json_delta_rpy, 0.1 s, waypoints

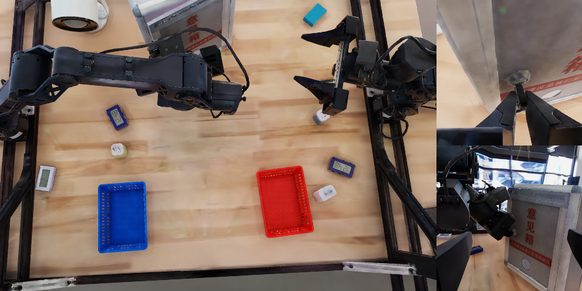R 48 -209 231, 24 97 11, 97 -25 8, 80. L 107 51 140, 74 14 -66, 21 -98 3, 7. Camera -247 -25 848, 21 -1 -98, -6 -100 0

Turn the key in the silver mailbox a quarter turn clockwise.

{"right": {"position": {"x": 0.1, "y": 0.0, "z": 0.0}}, "left": {"position": {"x": -8.1, "y": -6.4, "z": 0.0}, "rotation": {"roll": 0.3, "pitch": -1.2, "yaw": -2.1}, "grip": 0.05}}
